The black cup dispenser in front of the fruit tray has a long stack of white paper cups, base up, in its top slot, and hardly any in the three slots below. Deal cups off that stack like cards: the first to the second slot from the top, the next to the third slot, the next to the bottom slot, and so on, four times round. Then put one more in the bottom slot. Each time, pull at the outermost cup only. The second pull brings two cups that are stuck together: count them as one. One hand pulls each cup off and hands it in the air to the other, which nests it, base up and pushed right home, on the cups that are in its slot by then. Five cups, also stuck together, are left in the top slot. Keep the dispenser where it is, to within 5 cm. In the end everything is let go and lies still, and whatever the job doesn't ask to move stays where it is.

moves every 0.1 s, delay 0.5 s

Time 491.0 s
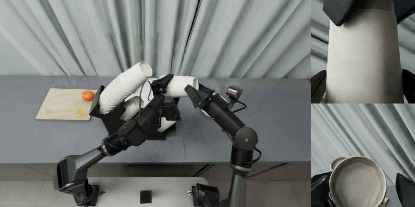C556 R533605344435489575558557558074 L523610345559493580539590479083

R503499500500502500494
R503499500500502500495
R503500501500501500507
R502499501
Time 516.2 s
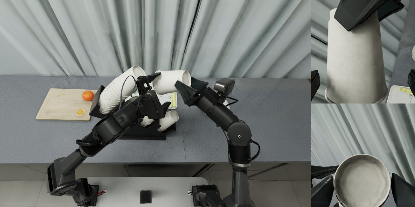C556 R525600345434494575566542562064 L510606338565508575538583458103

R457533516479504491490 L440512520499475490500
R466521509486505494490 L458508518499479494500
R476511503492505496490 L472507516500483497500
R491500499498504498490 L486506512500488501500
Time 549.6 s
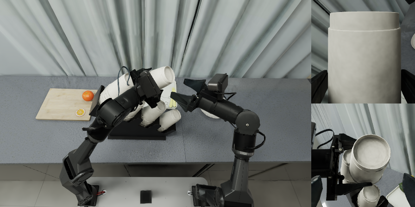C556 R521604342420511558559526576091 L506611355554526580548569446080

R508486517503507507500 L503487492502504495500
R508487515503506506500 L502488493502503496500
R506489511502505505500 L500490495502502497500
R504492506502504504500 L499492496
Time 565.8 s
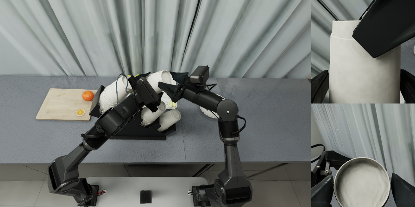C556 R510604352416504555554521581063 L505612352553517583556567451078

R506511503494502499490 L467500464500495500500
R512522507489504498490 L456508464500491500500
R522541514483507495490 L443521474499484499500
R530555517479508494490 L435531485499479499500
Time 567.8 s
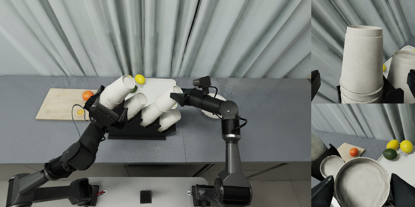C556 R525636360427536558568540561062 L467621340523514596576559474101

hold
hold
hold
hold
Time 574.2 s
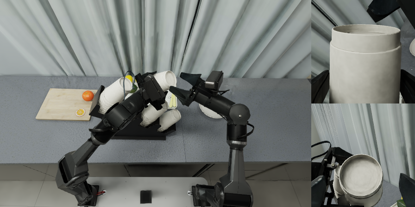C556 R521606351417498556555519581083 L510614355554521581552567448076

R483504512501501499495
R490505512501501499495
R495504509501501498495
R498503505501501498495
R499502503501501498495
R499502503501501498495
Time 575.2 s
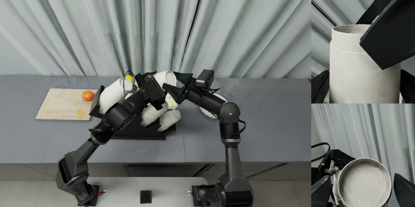C556 R514606353417497556554519582069 L510614355554521581552567448076

R499500500501500499495
R500500500501500499490 L500500498500500501525
L498499496500500501525
R501500500499500500490 L490496483500500500515
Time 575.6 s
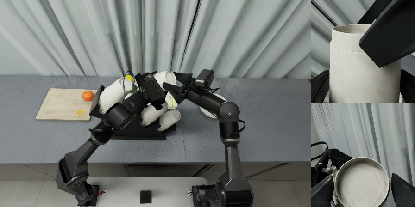C556 R514607354418497557555519581063 L510614355554521581553567448076

R502499499498501501490 L481493472
R515506502495505500490 L461495466499499499500
R527514505493508500490 L445499466499498498500
R543528508489512499490 L431510475498496497500
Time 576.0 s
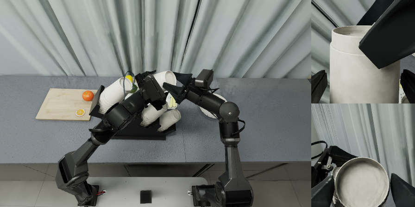C556 R514607354418498557555517581062 L510614354554521581552567448092

R552540509486514499490 L425517483497496496500
R555550509483514499490 L432524495497495495500
R554556508481513500490 L445529501496497496500
R547561505479511501490 L462529507496498497500
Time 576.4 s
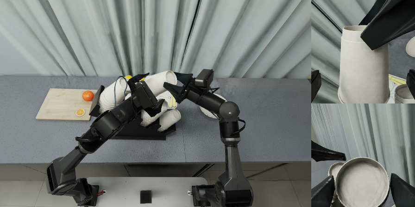C556 R517609356419500559558518579062 L502611345556520581553566447100

R541564503477509502490 L474528511496499497500
R528565500477506504490 L486524513495500497500
R517565497477504505490 L493520514495500496500
R503553495481501505490 L500514513496501497500
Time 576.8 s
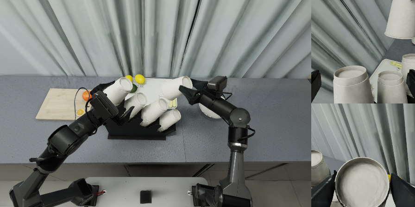C556 R535622359431511571571527565062 L474613338551517584561562450100

R494539493486499505490 L505510512496501498500
R492521493492498504490 L507508511496502498500
R493509494496498504490 L508508510496502498500
R494503494498499503490 L507508510496502498500
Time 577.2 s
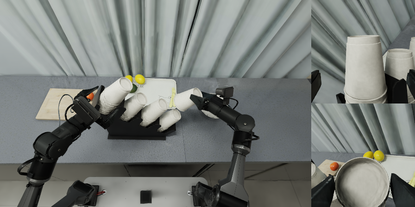C556 R549643361440528575578542547062 L461620339548517586565559452100

R495501494498499503490 L508508510496502498500
R495501495498499503490 L507508510496502499500
R495501495498498503490 L505507509497501499500
R496501495499498502490 L503504505
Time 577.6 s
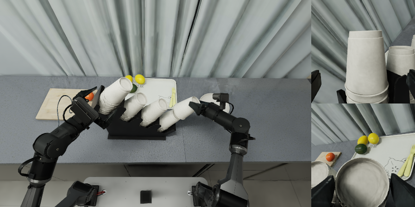C556 R550656360440537571577550539062 L459621340548516586566558453100

R496500496 L501501502
R497499497
R498499498
hold
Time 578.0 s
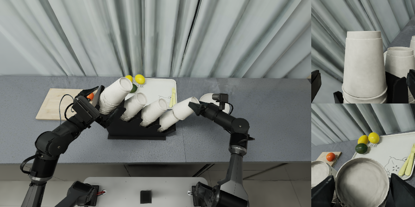C556 R550656360440537571577551539062 L461622341549518585566556450100

hold
hold
hold
R494510501 L507502510500500500491
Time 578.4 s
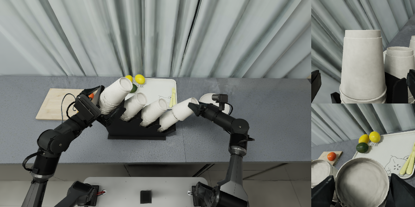C556 R549657359439537571576552539062 L461623342549518585566555450100

R487520501 L513504521500500500491
R478531502 L519506532500499500494
R474534503 L521505537
R473536504 L517501529
R473537503 L511497520
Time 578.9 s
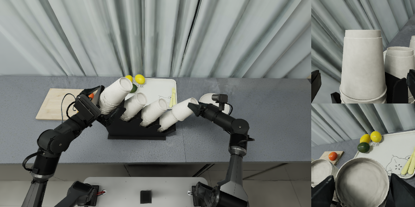C556 R548657359439536570576552539062 L461623343550518585566555450098

R480531503 L505493509503500499500
R487524502 L502490502504500499500
R492516501 L500489497504500499500
R492513500 L499488495504500499500
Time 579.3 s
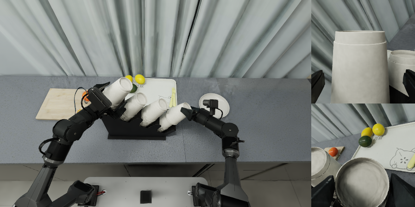C556 R540667358437537569575554539062 L468627354549521584566555448091

R494509500 L499489495503500500500
R495506500 L499490495
R496504500500497498490 L499490494
R497504500500497498490 L498493495
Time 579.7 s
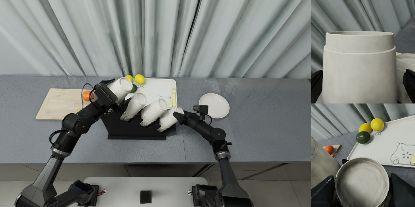C556 R534677359439536571576553538062 L471629359549521585566554448091

R497504500500497498490 L498494496
R496503499500497498490 L498495496
R496503499500497498490 L499496497
R497502499 L499499498
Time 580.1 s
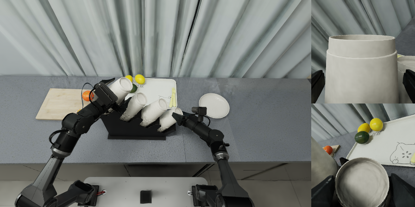C556 R534679359440535572576553538062 L471628359549520585566555449091

R498502499
R499502499
R499502499
R499502499
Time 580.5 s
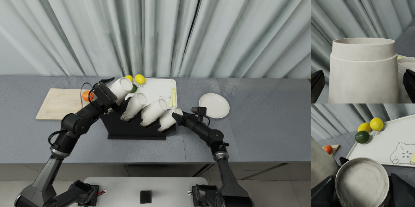C556 R533679359440535572576553538062 L471626358549519585566555450091

R499501499
hold
R499501499499500500523 L500501500500500500476
R499501500499500501523 L500501500500500500476
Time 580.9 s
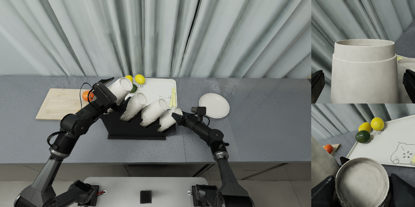C556 R533679360439535571576552539062 L471626358549518585566556450091

R500501500499501501514 L500501500500500500488
L500501501500500500495
R501497499 L500501500500500500495
R501496500 L500500500500500500495
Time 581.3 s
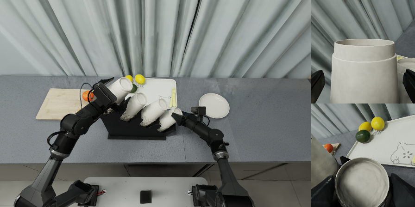C556 R533679360439535571576551540065 L471626358549518585566556450086

R501496500 L500500500500500500505
R510489496
R518483493
R522465494504500498500 L503496500
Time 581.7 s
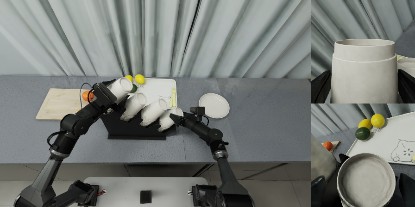C556 R532681359438537570576552540083 L471626358549518585566556450073

R521449496507498497500 L506492500
R512431497510498496500 L517478500
R504421497511498496500 L526465501
R494416496511498497500 L531457501499500498500
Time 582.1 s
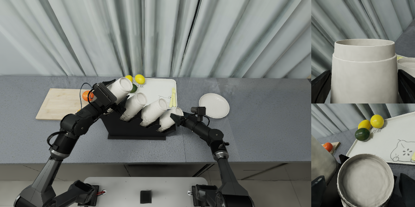C556 R534680359439537570576553538083 L471626358549518585566556450073

R488415496512499499500 L530456501
R481417495512499500500 L525463501
R476419496511500501500 L519470501500499500500
R472422498510501502500 L524482503500506500500
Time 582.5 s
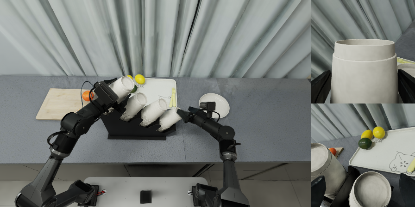C556 R539663358438534571576547544083 L474622357550518585566556450073

R470423500510502503500 L532490503501513500500
R470430502510503505500 L542499503502520501500
R472435504510504506500 L547505502502524501500
R478450510509505506500 L537505500502521500500
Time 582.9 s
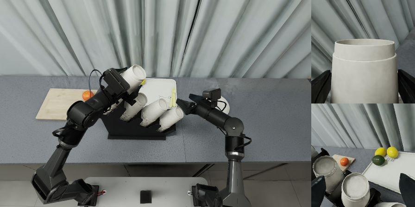C556 R533635354435527571575538554083 L485608357551518584566555448073

R485462515509506506500 L526502498502517500500
R495474516508507506500 L511495495503510499500
R502478516508507506500 L503491493503505498500
R507477514509507506500 L498489493502502498500
